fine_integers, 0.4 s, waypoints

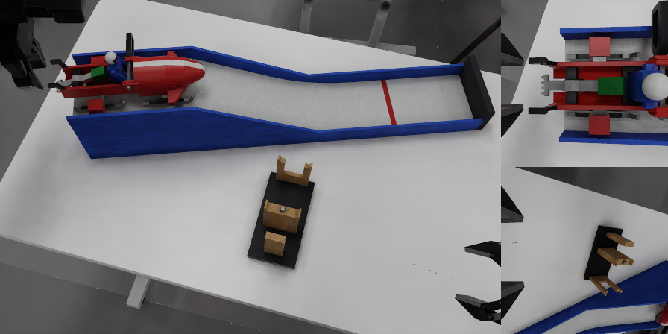R 415 -222 170, 26 65 -72, 90 10 41, 60. L 509 509 183, 0 -1 -100, -91 -41 0, 40. Camera 151 7 853, 42 15 -90, 33 -94 0
41501,-22180,16999,-16652,-21667,-10668,5966,50930,50925,18321,26303,-17024,105,4008

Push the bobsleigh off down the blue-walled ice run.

41489,-22183,16992,-16666,-21661,-10679,6050,51467,49554,18219,26322,-17004,87,3969
